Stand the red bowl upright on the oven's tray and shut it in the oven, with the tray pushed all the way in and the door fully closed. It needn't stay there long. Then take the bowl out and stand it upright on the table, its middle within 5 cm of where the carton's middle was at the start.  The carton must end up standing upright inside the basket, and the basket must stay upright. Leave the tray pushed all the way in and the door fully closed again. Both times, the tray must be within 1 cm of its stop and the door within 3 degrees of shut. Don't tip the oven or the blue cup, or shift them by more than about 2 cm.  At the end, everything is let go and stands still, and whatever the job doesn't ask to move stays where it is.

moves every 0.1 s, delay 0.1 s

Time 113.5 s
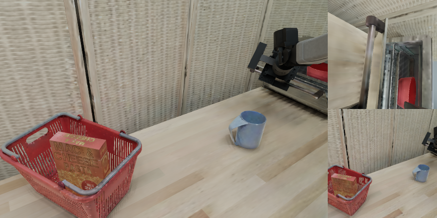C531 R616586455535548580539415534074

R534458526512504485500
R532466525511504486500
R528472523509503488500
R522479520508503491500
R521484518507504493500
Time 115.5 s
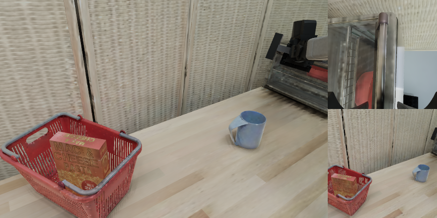C531 R637575466550532581526406521049

R491498503504499501500
R491499503503499501500
R491499503503499501500
R491499503
R491499503
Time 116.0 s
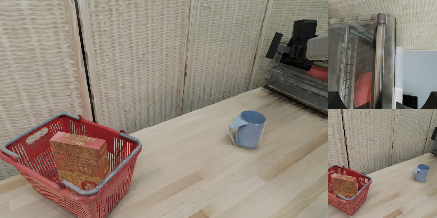C531 R637574466550531581526405519044

R491500502
R492501502
R495503500
R495504500
R495504500
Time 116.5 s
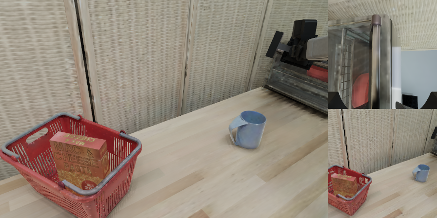C531 R637574466550529582527405517044

R496501500
R497500500
hold
hold
hold
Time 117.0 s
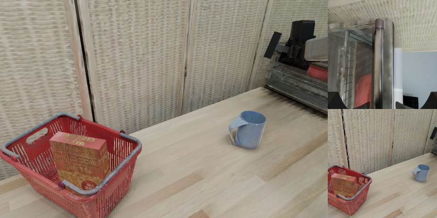C531 R635574467549529582527405517044

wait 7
R501500499500501500495
R501501499500501500495
R501501499500500500495
R500501500500500500495
R500501500500500500495
R500500500500500500495
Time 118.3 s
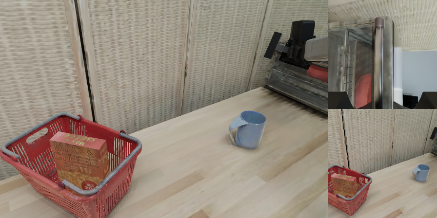C531 R636574467550529582527405517029

R500500500500500500495
R500500500500500500495
R500500500500500500495
R500499500500500500495
R500499500500500500495
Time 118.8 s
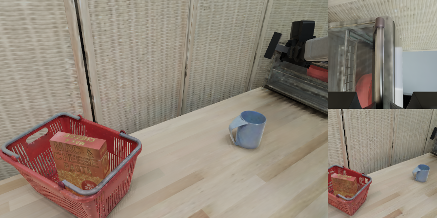C531 R635575466550530581528406518017

R501495501501500499495
R501495501501500499495
R501495501501500499495
R501494501501500499495
R501494502501500499495
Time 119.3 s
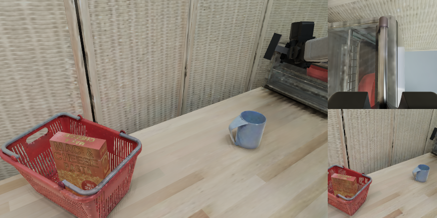C531 R635576466550531581528406519010

R501494502501500499508
R501494502
R501494502
R495501493499502502500
R488508484498505506500
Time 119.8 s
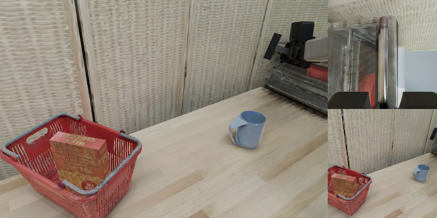C531 R635576466550531581528406518010

R477512477496505509500
R466517469495505511500
R458522466494503513500
R455526465494502514500
R457530468494501515500
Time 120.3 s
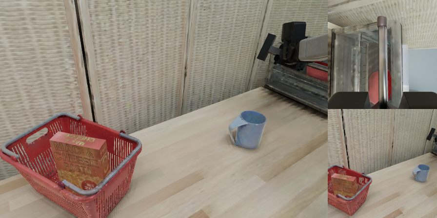C531 R625578460551535578534408520010

R458533470494500516500
R459537473494499516500
R459541475495498517500
R459545478495498517500
R460548481495497518500
